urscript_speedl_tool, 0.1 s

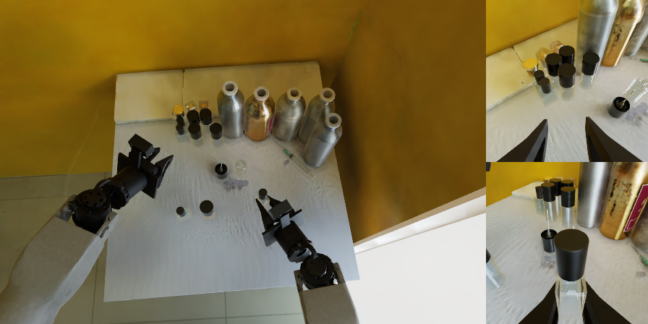R 50 807 201, -50 32 81, 85 -1 53, 20. L -182 745 292, 46 50 73, 84 2 -55, 35. Base. Camera 889, 0 94 35, 100 0 0

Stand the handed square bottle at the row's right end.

speedl(in_tool([-0.080, 0.130, -0.071, -0.61, 0.07, 0.18]), a=5) # right
rq_move(220) # right
speedl(in_tool([-0.072, -0.058, 0.079, 0.37, -0.02, -0.30]), a=5) # left
rq_move(152) # left
set_base([0.000, 0.000, 0.00])
